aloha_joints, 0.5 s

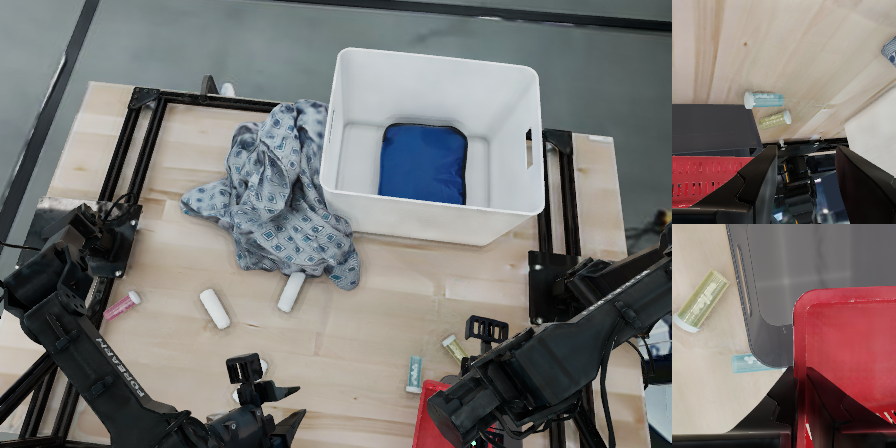R joints 41 92 75 -68 -5 -134, -200 -230 156, -11 2 -99, -99 11 11, 3. L joints -40 130 118 -65 -44 126, -241 21 172, 42 -59 -69, 90 36 24, 29. Camera -230 -25 873, 36 3 -93, 11 -99 2
[-0.704, 2.263, 2.062, -1.140, -0.769, 2.198, 0.36, 0.716, 1.612, 1.308, -1.184, -0.080, -2.345, 0.04]

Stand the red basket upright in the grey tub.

[-0.704, 2.263, 2.062, -1.140, -0.769, 2.198, 0.37, 0.749, 1.557, 1.253, -1.174, -0.097, -2.374, 0.00]
